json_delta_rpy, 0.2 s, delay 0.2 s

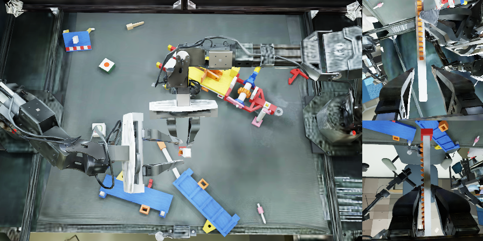R -139 0 230, -70 -1 -72, 5 -100 -4, 15. L -177 11 325, 18 -86 -48, 96 5 27, 31. Camera -362 5 993, 35 0 -93, 1 -100 0

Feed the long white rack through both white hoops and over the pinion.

{"right": {"grip": 0.00}, "left": {"position": {"x": 1.1, "y": -3.6, "z": -2.6}, "grip": 0.53}}
